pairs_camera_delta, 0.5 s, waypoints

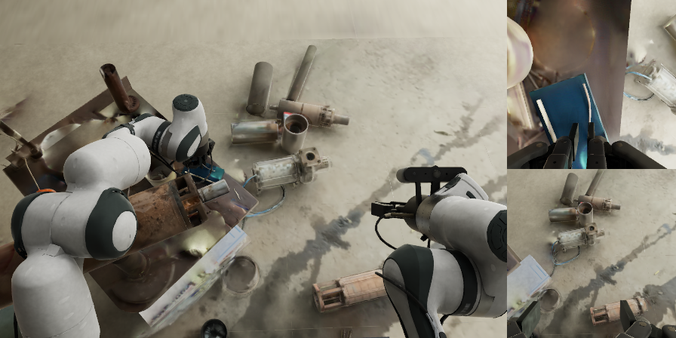R 332 85 819, -4 -2 100, 100 0 4, 89. L -183 -19 1245, -1 45 89, 66 -67 35, 15. Camera 1158, 1 -45 -90

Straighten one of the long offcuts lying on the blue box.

L: position x=+2 y=+2 z=+19 rotation rx=+0.3 ry=-0.3 rz=-0.1 grip=-1
